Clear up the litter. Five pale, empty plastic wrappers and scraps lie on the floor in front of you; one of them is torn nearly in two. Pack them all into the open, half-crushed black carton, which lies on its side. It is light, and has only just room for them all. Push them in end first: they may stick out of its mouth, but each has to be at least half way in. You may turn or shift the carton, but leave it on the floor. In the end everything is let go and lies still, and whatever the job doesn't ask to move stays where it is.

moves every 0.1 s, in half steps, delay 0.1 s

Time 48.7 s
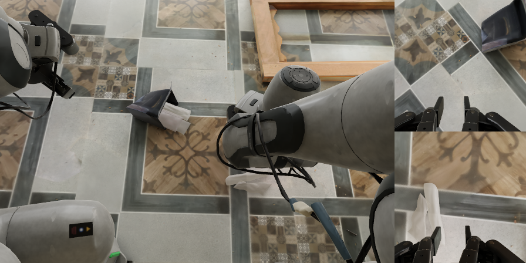C565 R542703324495600496490503599039e553546255 L421670352513598516576500436033e438546241

R545554465506484501500
R529556479504490501500
R519540489504494499500
R512526496
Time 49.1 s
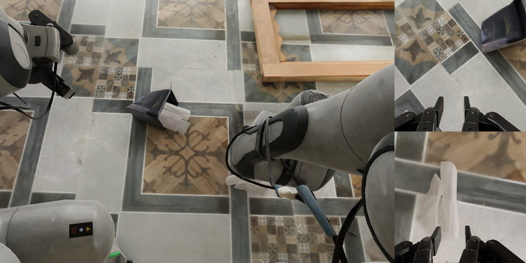C565 R551711316494600498481501598039e553547260 L421670352513598516576500436033e438546241

R504512501
R503502506
R501498506
R501498506
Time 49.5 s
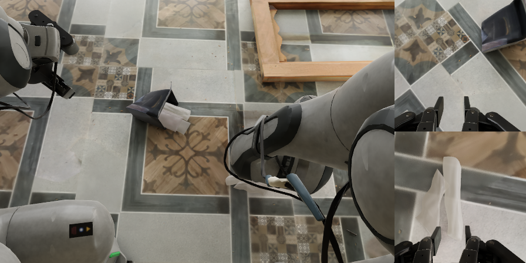C565 R552714315495600497480502598039e553549265 L421670352513598516576500436033e438546241

hold
hold
hold
R504502497
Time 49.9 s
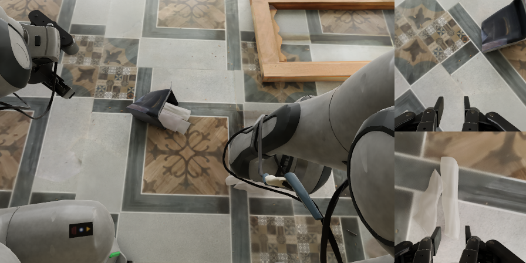C565 R552714316495600499479500598039e552549265 L421670352513598516576500436033e438546241

R503502495
R503502495
R501500496
hold
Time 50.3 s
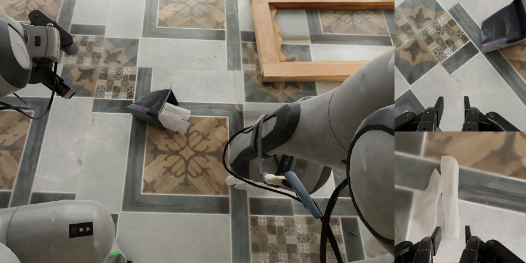C565 R552714316495600499479500598039e552549265 L421670352513598516576500436033e438546241

hold
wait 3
R502512502
R505524503
R504526501
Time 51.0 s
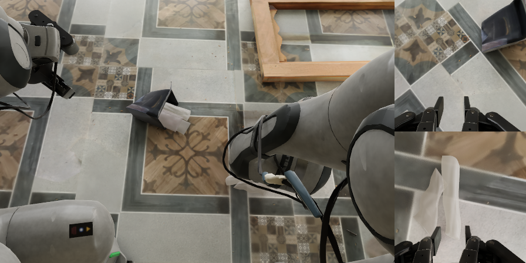C565 R552714316495600499479500598039e552549265 L421670352513598516576500436033e438546241

R504526499
R502518502
R499512508
R498508511
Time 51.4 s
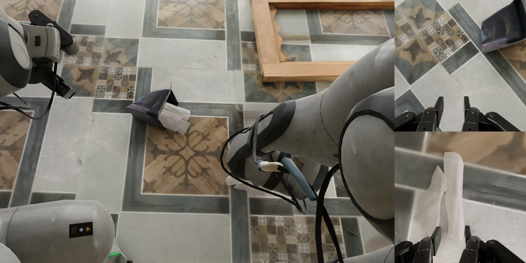C565 R553717314495600499479500598039e552550269 L421670352513598516576500436033e438546241

R498506511
R499506508
R499506508
R499504508498500500460
R499502506498500500460
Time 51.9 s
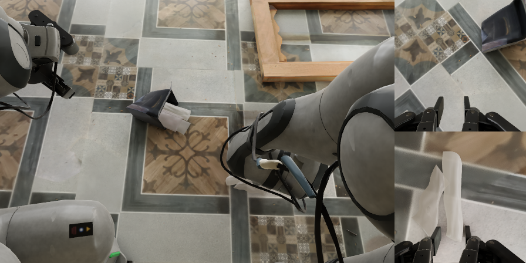C565 R553717315495600499479499598038e552550269 L421670352513598516576500436033e438546241

R498500502496500501462
R498502498496500501472
R492480499496500501476
R488456504496500501476
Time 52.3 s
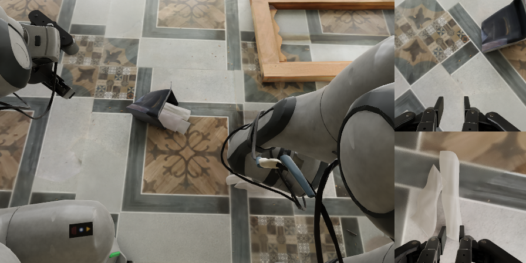C565 R553717316495600500479499598023e552550269 L421670352513598516576500436033e438546241

R464424526496506501476
R441396548498512500490
R409400577500518500490
R389416594500520498490
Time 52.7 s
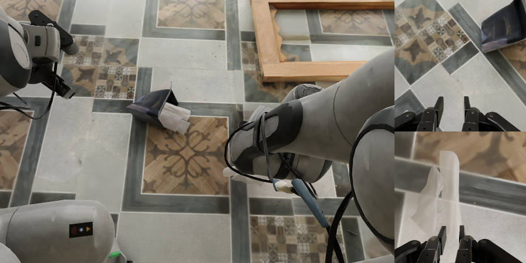C565 R549710322496600498481501598023e552548264 L421670352513598516576500436033e438546241

R379454604499522496490
R374490611497524494490
R379522608495522493490
R387544605493522493490
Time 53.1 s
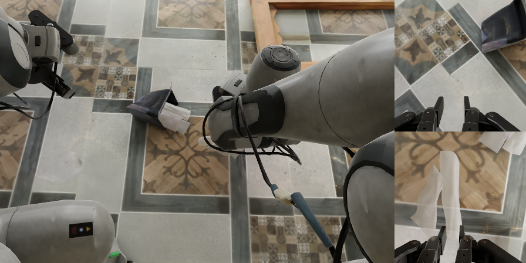C565 R533701337495600501489498599023e550548261 L421670352513598516576500436033e438546241

R410550585491516493490
R430548568493512493490
R460532543495508493490
R481516521495506493490
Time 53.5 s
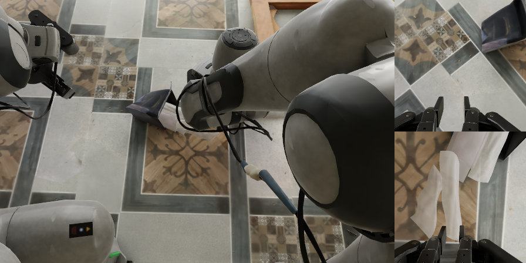C565 R517708351496600499497500600023e543555277 L421670352513598516576500436033e438546241

R495502507497504494490
R502492500497502494490
R503490495497502494490
R503490493497502494490
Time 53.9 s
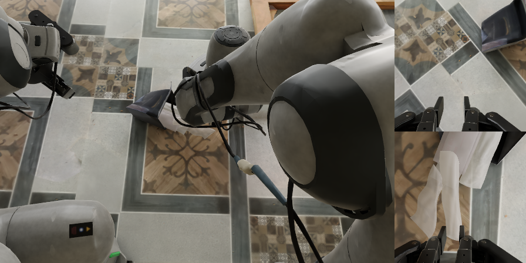C565 R515710354497600499498501600023e541557281 L421670352513598516576500436033e438546241

R503490493
R503492495
R503492495
R503492495
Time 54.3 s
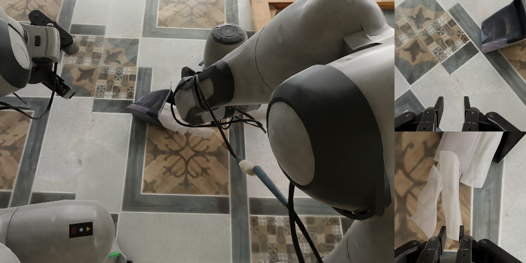C565 R515710354498600497499503600023e541557280 L421670352513598516576500436033e438546241

R502494498
R502496498
R501498496
R501500496
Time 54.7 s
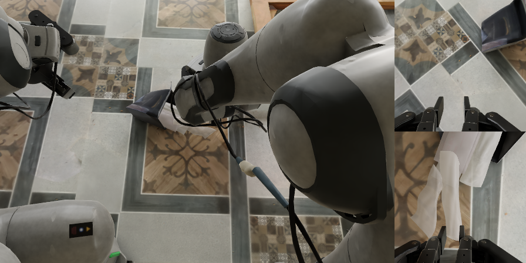C565 R515709354499600498500502600023e541557280 L421670352513598516576500436033e438546241

R501502496
R501502496
R501500496
hold
hold
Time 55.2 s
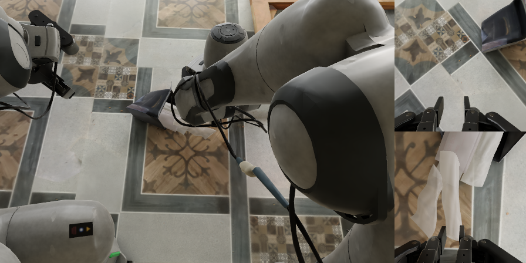C565 R515709353499600497500503600023e541557280 L421670352513598516576500436033e438546241

hold
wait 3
R480502511
R463502520502502502490
R444504531
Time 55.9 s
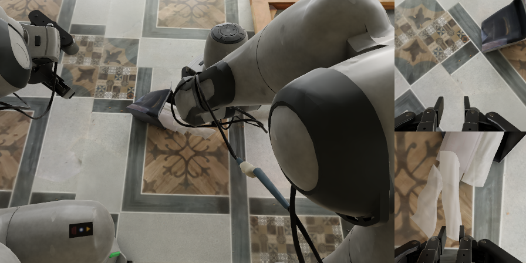C565 R515708353499600497499503600023e541557279 L421670352513598516576500436033e438546241

R432506541
R430512543
R434518543
R441522540
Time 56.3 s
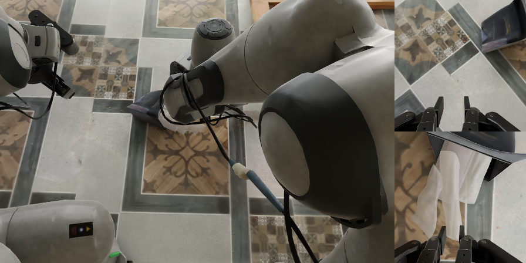C565 R506706356498600500500500600023e538558280 L421670352513598516576500436033e438546241

R447524537
R453522534
R456522531
R462520528
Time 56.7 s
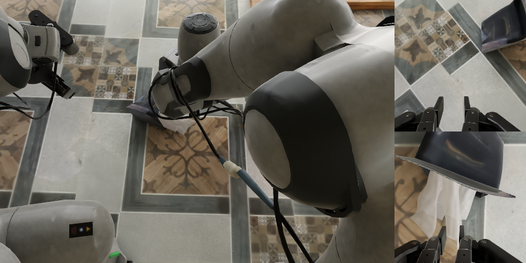C565 R500707360498600500500500600023e536560282 L421670352513598516576500436033e438546241

R464520526
R467520523
R469520523
R471520521
